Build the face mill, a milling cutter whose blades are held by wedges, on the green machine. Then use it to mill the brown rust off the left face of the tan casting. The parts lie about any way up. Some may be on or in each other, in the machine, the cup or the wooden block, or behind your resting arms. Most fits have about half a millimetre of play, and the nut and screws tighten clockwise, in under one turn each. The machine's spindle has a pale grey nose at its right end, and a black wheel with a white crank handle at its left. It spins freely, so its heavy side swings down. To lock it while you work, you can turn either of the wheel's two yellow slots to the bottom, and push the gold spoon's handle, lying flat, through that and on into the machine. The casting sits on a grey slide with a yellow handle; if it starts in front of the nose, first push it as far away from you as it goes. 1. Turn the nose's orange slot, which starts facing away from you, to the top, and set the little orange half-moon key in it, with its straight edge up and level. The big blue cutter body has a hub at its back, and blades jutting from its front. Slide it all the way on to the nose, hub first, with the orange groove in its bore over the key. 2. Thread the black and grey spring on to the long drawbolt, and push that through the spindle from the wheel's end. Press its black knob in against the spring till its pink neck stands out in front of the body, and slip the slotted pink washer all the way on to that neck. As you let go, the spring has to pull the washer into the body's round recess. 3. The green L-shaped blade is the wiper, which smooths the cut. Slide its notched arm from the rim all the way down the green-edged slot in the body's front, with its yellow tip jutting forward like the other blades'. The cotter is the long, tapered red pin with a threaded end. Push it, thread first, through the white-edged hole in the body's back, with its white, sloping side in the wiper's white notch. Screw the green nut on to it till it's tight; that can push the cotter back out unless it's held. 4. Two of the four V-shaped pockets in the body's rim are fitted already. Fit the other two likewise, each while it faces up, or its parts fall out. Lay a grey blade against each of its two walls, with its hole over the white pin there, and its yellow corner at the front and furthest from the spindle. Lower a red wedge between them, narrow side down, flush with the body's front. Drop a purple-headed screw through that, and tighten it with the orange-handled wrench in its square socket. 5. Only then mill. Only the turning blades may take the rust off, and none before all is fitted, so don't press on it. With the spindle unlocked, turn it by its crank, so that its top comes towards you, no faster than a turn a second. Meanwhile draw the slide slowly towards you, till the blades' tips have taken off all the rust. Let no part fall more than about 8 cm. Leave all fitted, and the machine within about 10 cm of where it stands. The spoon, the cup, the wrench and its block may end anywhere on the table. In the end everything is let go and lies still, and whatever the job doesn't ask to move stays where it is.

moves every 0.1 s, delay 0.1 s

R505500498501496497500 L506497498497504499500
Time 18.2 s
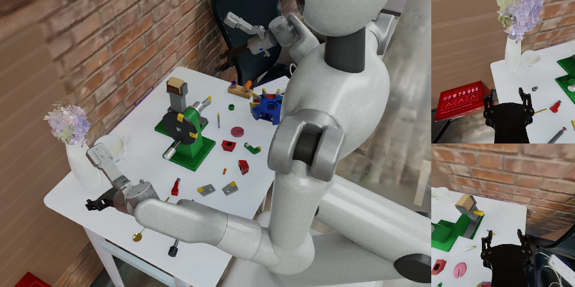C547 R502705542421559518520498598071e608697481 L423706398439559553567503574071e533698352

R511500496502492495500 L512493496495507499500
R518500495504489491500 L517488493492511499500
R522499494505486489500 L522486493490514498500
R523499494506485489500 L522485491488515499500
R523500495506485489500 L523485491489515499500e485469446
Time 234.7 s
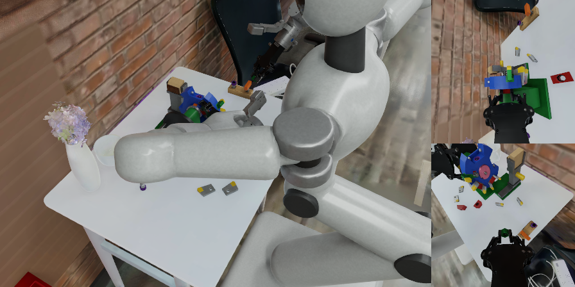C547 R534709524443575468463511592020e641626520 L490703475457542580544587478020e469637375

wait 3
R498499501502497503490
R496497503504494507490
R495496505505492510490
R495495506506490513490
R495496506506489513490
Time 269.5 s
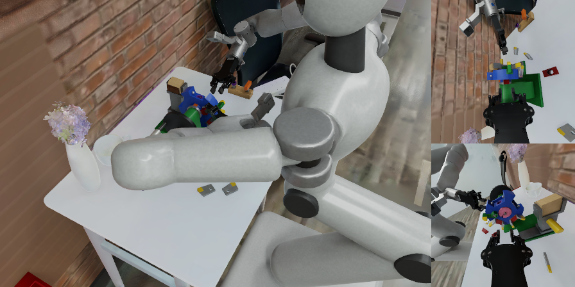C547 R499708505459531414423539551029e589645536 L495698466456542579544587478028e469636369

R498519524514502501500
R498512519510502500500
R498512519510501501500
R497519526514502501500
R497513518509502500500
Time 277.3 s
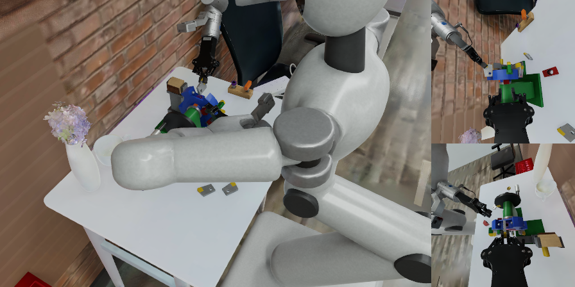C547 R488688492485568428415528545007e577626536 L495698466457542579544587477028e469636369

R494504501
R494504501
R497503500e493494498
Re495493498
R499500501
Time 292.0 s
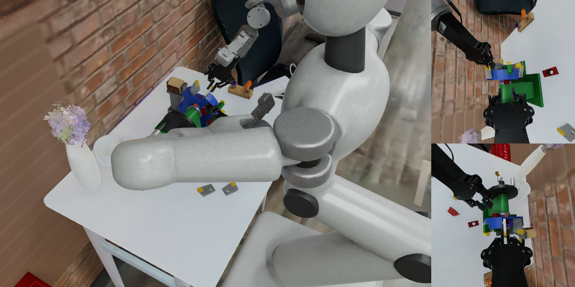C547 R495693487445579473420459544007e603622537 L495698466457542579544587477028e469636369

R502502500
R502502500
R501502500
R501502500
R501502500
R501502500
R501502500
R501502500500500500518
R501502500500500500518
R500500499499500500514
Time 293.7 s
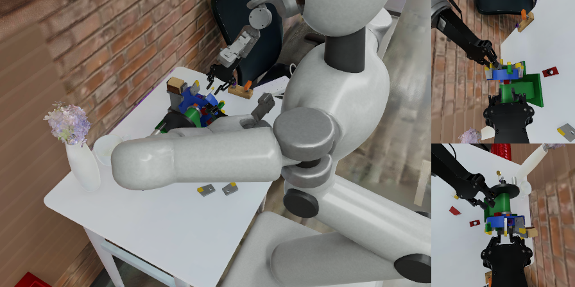C547 R497692488446580473419460544023e606623536 L495698466457542579544587477028e469636369

R515475509
R508483507
R501493503
hold
hold
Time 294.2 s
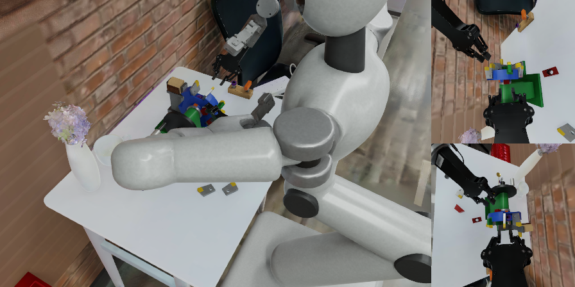C547 R501686490445579473420460544023e612623535 L495698466457542579544587477028e469635369

hold
R512504492499498499540 L500500497501504498500
R523508486497497497540 L501499495502508496500
R529512482495497496535 L498499491502509495500
R530513482494497496516 L499499490502510494500
R531514481494496496506 L498499490501510495500e505484464
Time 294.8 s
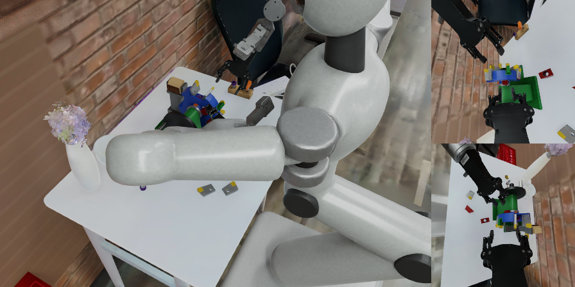C547 R511689483450580466416465542069e618625533 L497698464472542586548584474028e469626362

R518509489497498497500 L497499493501505498500e504500470
R514515490496498496500 L495500493501504496500
R517524487493496495500 L500500493502509494500
R520530486492495494500 L492499491502509495500e510496465
R516533490492496494500 L491500490502508495500e512503461
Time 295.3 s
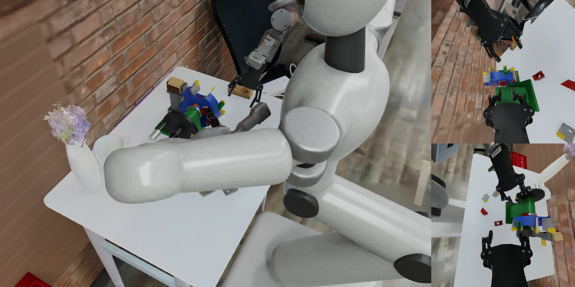C547 R520698476458579455411475539069e621627532 L498698461491542590550580468028e472622348

R511536491492495493500 L489498490503507494500
R510538492492495493500 L491499490502508494500
R507524495495497495500 L490500494501504497500e509508479
R504525496495497495500 L489499493502504496500e511512476
R501531495494495495500 L490497490503506493500
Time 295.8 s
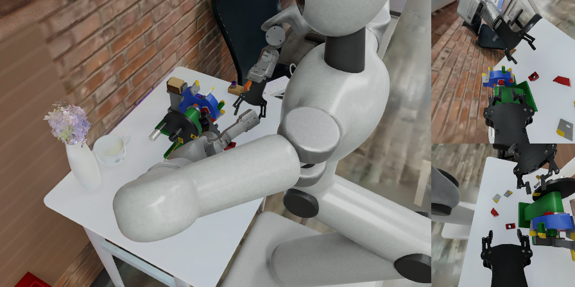C547 R524712473469576443407487534069e612628535 L497696457509538592554576464028e477623335

R503539496493494493500e468515507 L486498488502507493500
R493535501494496494500e466518505 L486497486502506492500e510508483
R486533505495498495500 L484498484502505491500e511513482
R480529508496497496500 L483498485502504491500
R487518505498498498500 L487500491501501495500
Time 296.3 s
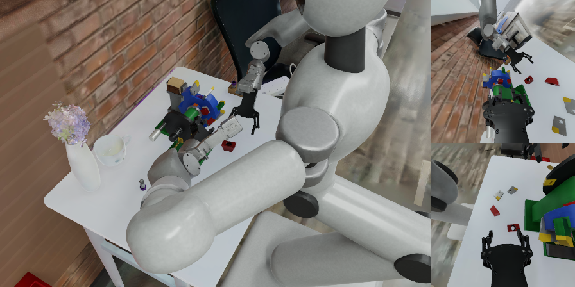C547 R518728475479572433404499529069e597633537 L492695450527531591561568459028e482627327

R486515506499498499500 L488502488500498491500
R480516509 L487502481499497485500e511511485
R485512507 L484507477497493484500e515512481
R496505501 L485506479498491484500
L489506481497491484500
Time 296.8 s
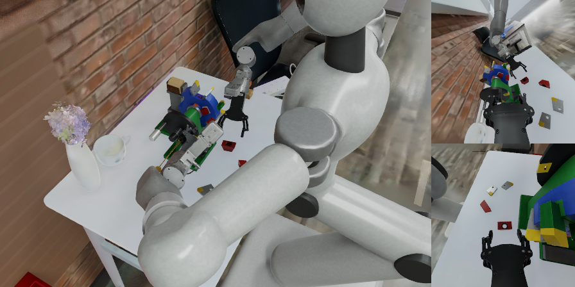C547 R512733477481571433404500527069e587637537 L487695442527526593579550463028e486630321

L490509481495489485500
L491508481495489485500e517505482
L495506483496490485500e518505483
L494505483496490485500
L495505483496490484500
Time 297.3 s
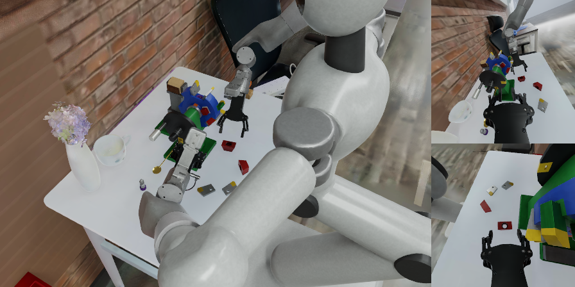C547 R512734477481571432404500527069e587637537 L482699433516528595595522477028e493631314

L494506483497490485500
L496507483496490485500
L496507483496490485500
L495505483496490485500
L495506484494490485500
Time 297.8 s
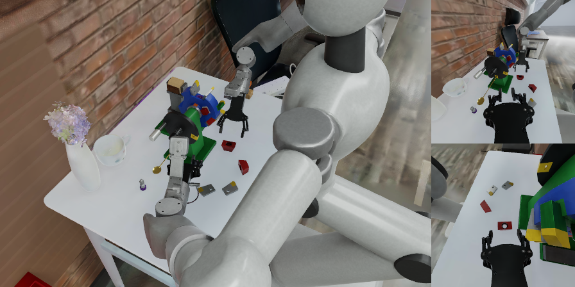C547 R512734477481571432404500527069e587637537 L478703424507532595600493495028e500630308

L496506486493490486500
L499505492490491491500
L500504498486493494500
L502501505484496498500
L503500509484499502500
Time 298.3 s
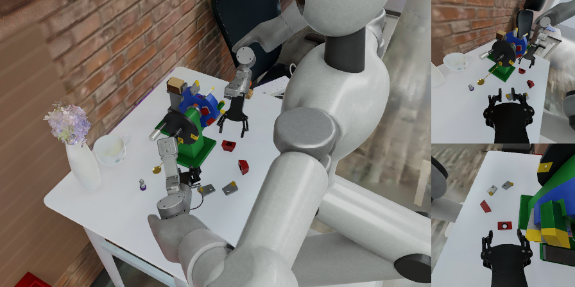C547 R512734477481571432404500527069e587637537 L477708420499553585597479514028e506629304

L503497508491500502500
L503497508494501502500
L503501506491500502500
L504500508491501502500
L504499507493501501500
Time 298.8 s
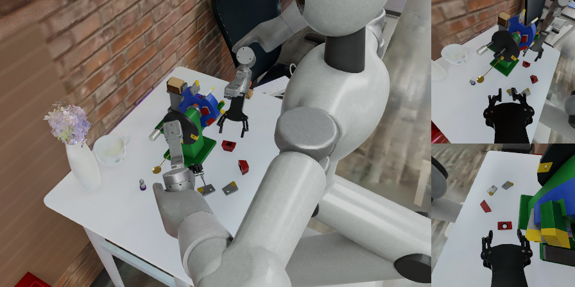C547 R512734477481571432404500527069e587637537 L479709422497568573597485518028e503629306

L504499506493500501500
L504500506492500502500
L503499506494501502500
L502498504
L501498502
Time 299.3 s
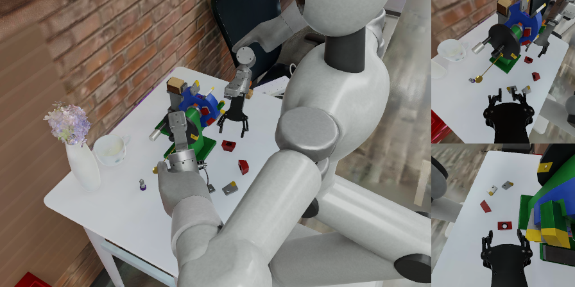C547 R512734477481571432404500527069e587637537 L480710424495576565597489520028e498629309

L501498502
L501498501
L501498501
hold
hold
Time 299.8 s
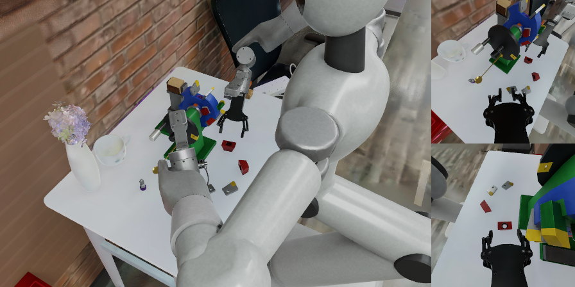C547 R512734477481571432404500527069e586637537 L480709424495576565597489520028e498628310

hold
R497506493500500499500
R496511488
R496512487
R497510491
R498509493
R499507494
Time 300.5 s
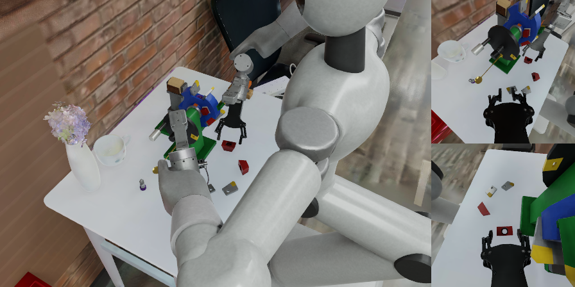C547 R510738473481571432404500527069e582640536 L480709424495576565597489520028e498628310

R499506495
R499506496
R499506497
R499506496
R499505497
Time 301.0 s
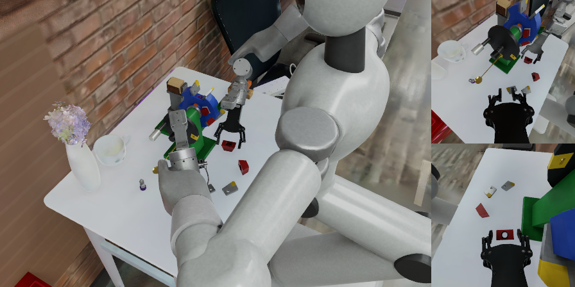C547 R510740470481571432404500527069e580641535 L480709424495576565597489520028e498628310

R500503499500501499460
R500502500500501500460
R500501500500500500460
R501501501500500500460
R501501501500500500460
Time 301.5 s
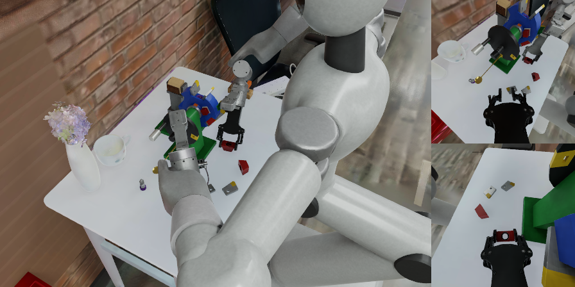C547 R510741469481571432404501527047e580642535 L480709424495576565597489520028e498628310

R501501501500500500460
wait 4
R500494501
R500488502501501500490
R499478500
R498471498
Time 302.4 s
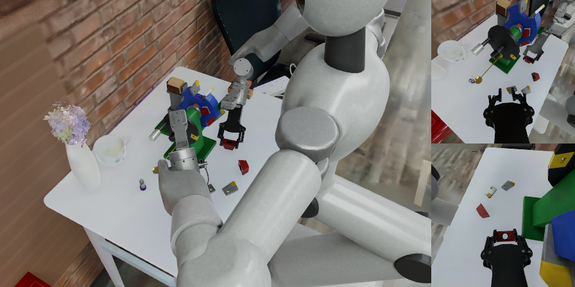C547 R511738470481572433404501528047e581640536 L480709424495576565597489520028e498628310

R497480498
R496491499
R498496498
R498496498
R499497498
R499497498
R499498499
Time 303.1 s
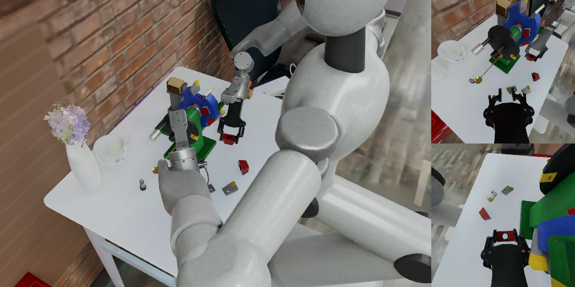C547 R510733470481571433404501528047e584638536 L480709424495576565597489520028e498628310

R499498499
hold
hold
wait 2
R502500511500502500490
R504501523500504500490
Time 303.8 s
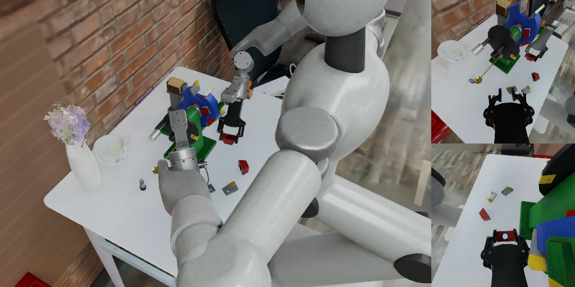C547 R510733470480571432404501529047e585637537 L480709424495576565597489519028e498628310

R506502534501507500490
R507503538501508500490
R507503533500507499490
R507503533500507499490
R507503532501506500490
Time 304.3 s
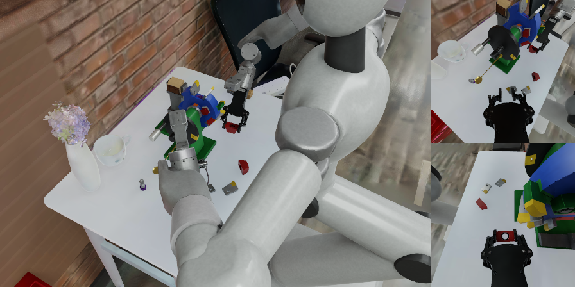C547 R513733486473571435408501539047e593636537 L480709424495576565597489519028e498628310

R507503531501506500490e518502499
R504502519500504499490e512504499
R504507514500504499490
R504510512
R503511513500503500490
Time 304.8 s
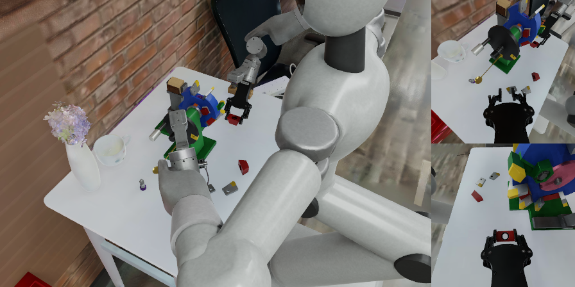C547 R515734496468571437411500545047e598637537 L480709424495576565597489519028e498628310

R503509510
R503508508
R502505505
R501506502
R501507500
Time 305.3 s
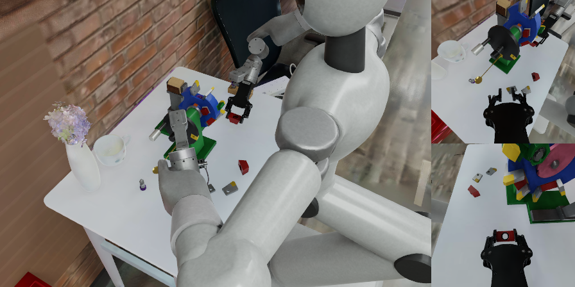C547 R516737499467571438412500547047e598638537 L480709424495576565597489519028e498628310

R501508500
R501509500
R500508500
R501505500
R501503501
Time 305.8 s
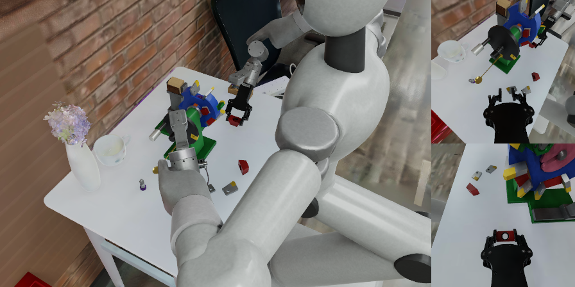C547 R516740499467571437412501547047e597639537 L480709424495576565597489519028e498628310

R501502501
R501502501
R500502501
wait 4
R501502500501501500490
R501504500
R502504499
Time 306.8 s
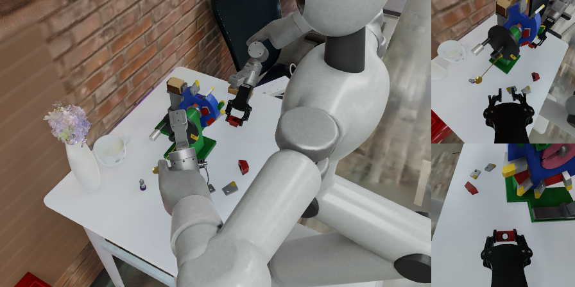C547 R516741499467572439412500548047e597639537 L480709424495576565597489519028e498628310

R501504499500501499490
R501503499
R500500500500500500490
hold
R500499500
hold
R501500500500500500514
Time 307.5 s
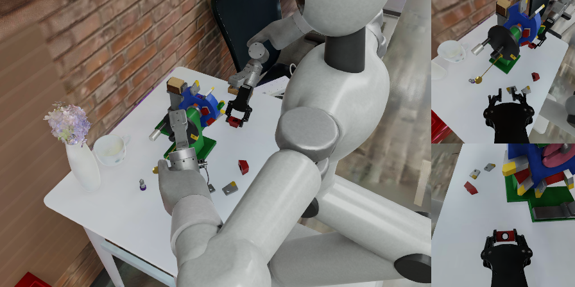C547 R516741499466571439412500548047e597639537 L480709424495576565597489519028e498628310

R501500500500500500512
R500499500500500500510
hold
hold
hold
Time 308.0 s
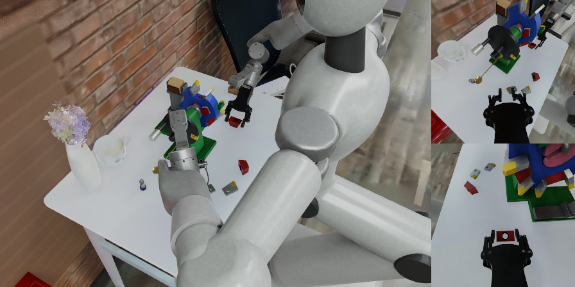C547 R516741499467571439412500548058e598639537 L480709424495576565597489519028e498628310

hold
R502495504
R505490509
R507483516
R508478519
R504485513
R500495505
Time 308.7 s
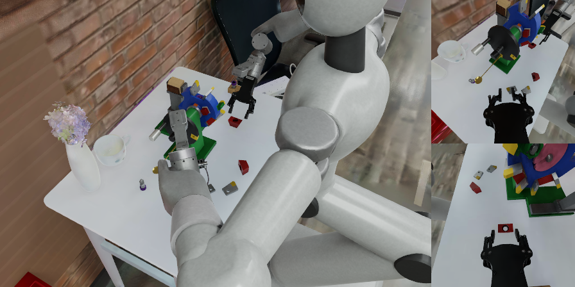C547 R519734506467572439412500548058e602636537 L480709424495576565597489519028e498628310

hold
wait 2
R500500499503496501492
R500499498506493502492
R499498497508489503495
R498498497510486503500
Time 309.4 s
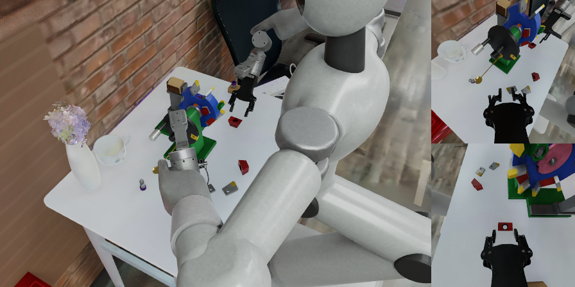C547 R520734505470575441409496541051e602635537 L480709424495576565597489519028e498628310

R498497496511485503500
R498497496511485504500
R498497496511486504500
R498498496510486504500
R498498496510485504500
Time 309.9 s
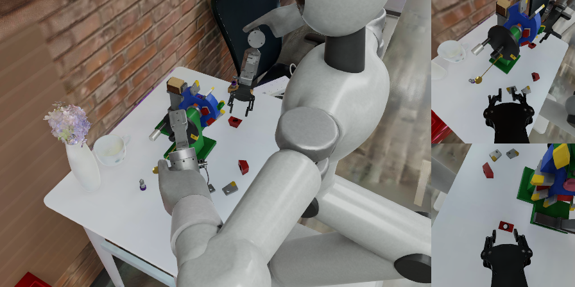C547 R520734504480585452402484512051e600633537 L480709424495576565597489519028e498628310

R499498496511485503500
R499497495511485503500
R498497496511485504500
R499498496511485504500e498502500
R499498496511486503500e498503500
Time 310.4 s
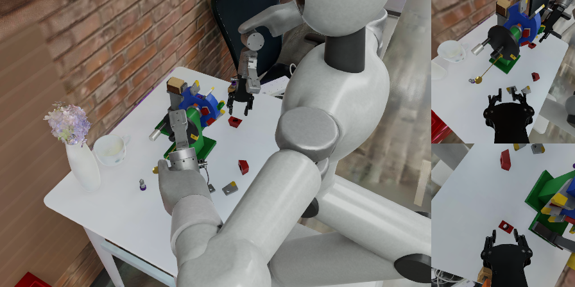C547 R519733504486592465404479483051e598632537 L480709424495576565597489519028e498628310

R500499495510486503500
R500499495510485503500
R499498495510485503500
R499498495511485503500
R499498496511485504500
